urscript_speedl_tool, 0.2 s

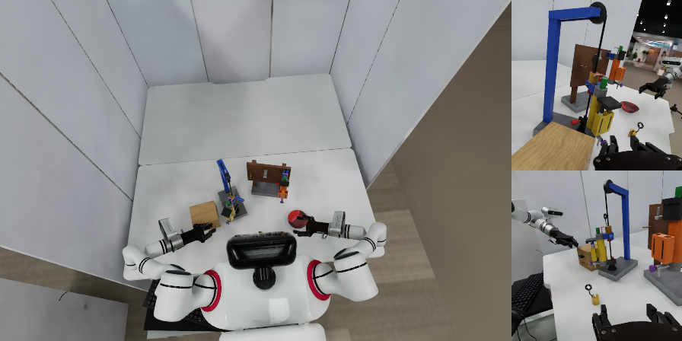R 164 1207 409, -90 35 25, 31 12 94, 64. L -218 1186 389, 82 34 47, 55 -20 -81, 25. Camera 1326, -2 87 50, 100 2 0

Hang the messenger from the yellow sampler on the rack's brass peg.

speedl(in_tool([0.000, 0.000, 0.000, 0.00, 0.00, 0.00]), a=5) # right
rq_move(0) # right
speedl(in_tool([0.164, -0.070, 0.052, -0.36, -0.39, 0.45]), a=5) # left
rq_move(167) # left
